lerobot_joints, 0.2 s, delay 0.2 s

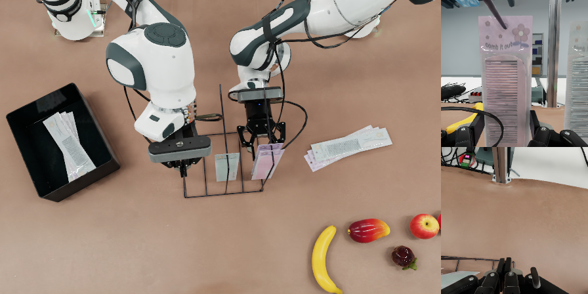R joints 29 31 13 -82 -31 130 45, 648 -69 282, 44 0 -90, 17 -98 9, 5. L joints -11 44 -41 -123 138 84 -146, 577 145 172, 100 9 -1, 9 -100 -1, 61. Camera 864 28 1052, -34 -1 -94, 0 100 -1
{"right_j1.pos": 28.8, "right_j2.pos": 31.0, "right_j3.pos": 12.7, "right_j4.pos": -82.3, "right_j5.pos": -30.5, "right_j6.pos": 130.3, "right_j7.pos": 44.6, "right_grip.pos": 6, "left_j1.pos": -11.4, "left_j2.pos": 44.3, "left_j3.pos": -41.2, "left_j4.pos": -123.5, "left_j5.pos": 138.2, "left_j6.pos": 84.5, "left_j7.pos": -146.5, "left_grip.pos": 68}

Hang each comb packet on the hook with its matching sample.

{"right_j1.pos": 28.7, "right_j2.pos": 31.2, "right_j3.pos": 12.9, "right_j4.pos": -82.1, "right_j5.pos": -30.0, "right_j6.pos": 129.8, "right_j7.pos": 44.1, "right_grip.pos": 0, "left_j1.pos": -11.5, "left_j2.pos": 44.4, "left_j3.pos": -41.5, "left_j4.pos": -123.7, "left_j5.pos": 138.2, "left_j6.pos": 84.0, "left_j7.pos": -146.7, "left_grip.pos": 100}
